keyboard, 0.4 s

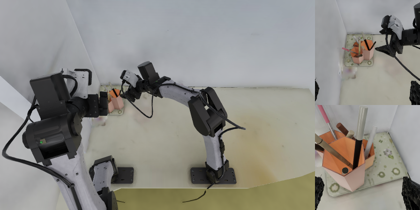R -142 712 525, -80 56 23, 26 -4 97, 83. L -200 461 310, 0 63 78, 100 1 -1, 94. Camera 856, 2 85 52, 100 -3 0

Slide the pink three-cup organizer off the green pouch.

R> a2 q1
